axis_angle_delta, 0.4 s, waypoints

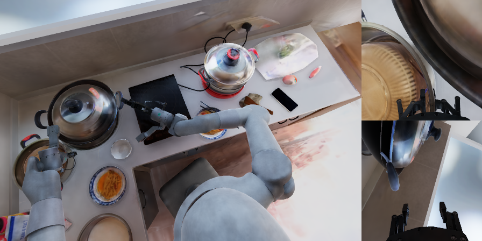R 576 4 233, 90 42 -9, -9 40 91, 55. L 606 411 64, 38 20 -90, -25 -92 -31, 8. Camera 176 13 931, 25 -19 -95, -61 -79 0

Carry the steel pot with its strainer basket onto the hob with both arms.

right position: 0.0 0.0 0.1; gripper: 5.6
left position: -1.7 -0.1 2.3; rotation: 0.13 0.05 -0.99 3.1; gripper: 0.0
